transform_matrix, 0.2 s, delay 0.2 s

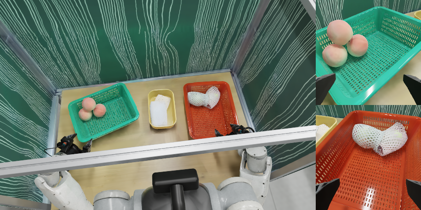R 350 -299 164, 78 22 -59, 27 -96 -1, 80. L 362 399 178, 76 -32 -56, -40 -92 -2, 80. Camera -39 40 1231, 46 -2 -89, -9 -100 -2
right matrix: 0.565 0.269 0.780 0.350 0.153 -0.963 0.222 -0.299 0.811 -0.006 -0.586 0.164; gripper: 0.080
left matrix: 0.507 -0.402 0.762 0.362 -0.242 -0.916 -0.321 0.399 0.827 -0.022 -0.562 0.178; gripper: 0.080

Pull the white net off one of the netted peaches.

right matrix: 0.545 0.311 0.779 0.373 0.176 -0.950 0.256 -0.293 0.820 -0.003 -0.572 0.155
